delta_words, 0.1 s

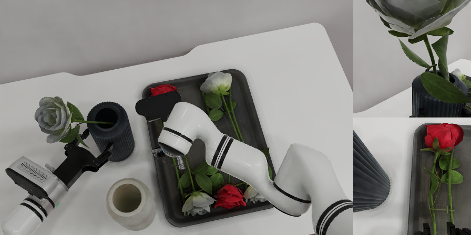R -13 968 302, -6 98 20, 95 -1 31, 31. L -186 882 297, 48 34 81, 86 0 -51, 60. Camera 1039, 0 93 38, 100 0 0

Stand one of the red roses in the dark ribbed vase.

R down 6 away 1 tipaway 0 close 12 L right 0 tipaway 0
